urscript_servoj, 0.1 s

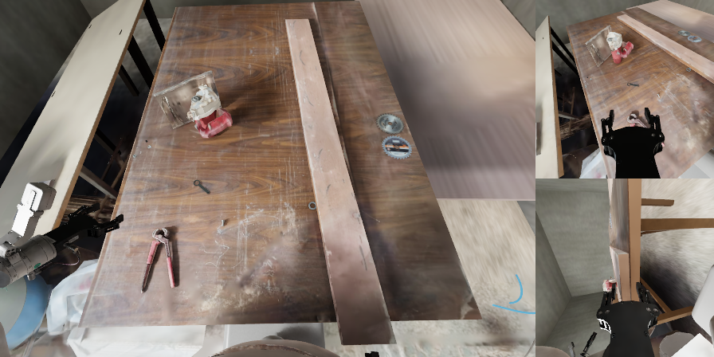R joints -78 16 -10 -93 110 -11 67, 38 -267 35, 98 -7 -19, -19 1 -98, 47. L joints 30 47 -56 -118 -24 54 -60, 362 427 280, 74 -29 -60, -39 -92 -3, 71. Camera 148 0 854, 48 3 -88, 1 -100 -2
servoj([-1.3593, 0.2826, -0.1725, -1.6308, 1.9220, -0.1869, 1.1697]) # right
rq_move(85) # right
servoj([0.5260, 0.8127, -0.9707, -2.0520, -0.4243, 0.9423, -1.0495]) # left
rq_move(0) # left

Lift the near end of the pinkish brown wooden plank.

servoj([-1.3002, 0.2865, -0.1516, -1.6829, 1.9179, -0.1882, 1.0664]) # right
rq_move(87) # right
